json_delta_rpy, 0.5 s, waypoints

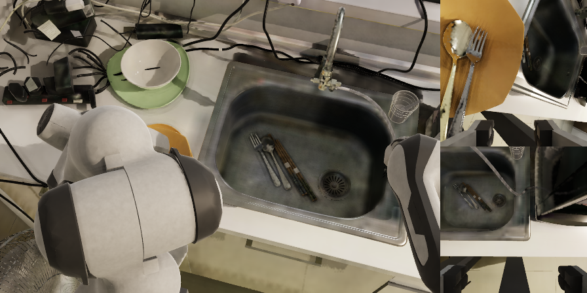R 330 -249 539, 7 1 -100, -1 -100 -2, 78. L 281 318 362, 13 -64 -76, 35 -69 63, 34. Camera -144 44 1415, 44 11 -89, 25 -97 0

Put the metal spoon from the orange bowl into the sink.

{"left": {"position": {"x": -57.1, "y": 60.4, "z": -18.2}, "rotation": {"roll": -9.1, "pitch": -4.4, "yaw": -4.2}, "grip": 0.44}}
